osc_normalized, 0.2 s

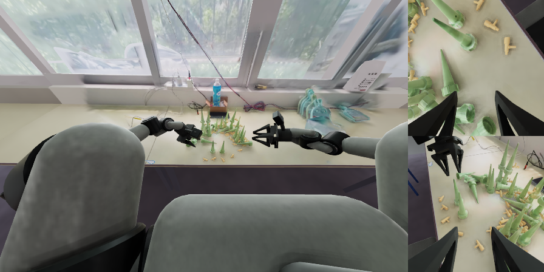R 445 -184 150, 35 86 -38, 93 -37 0, 39. L 473 99 70, 2 -56 -83, -82 47 -34, 45. Base. Camera 66 57 531, 70 0 -71, 0 -100 0

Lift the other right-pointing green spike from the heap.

[0.000, 0.000, 0.000, 0.000, 0.000, 0.000, 0.11, 0.030, 0.066, 0.000, 0.148, -0.086, -0.137, -0.02, 0.000, 0.000, 0.000]
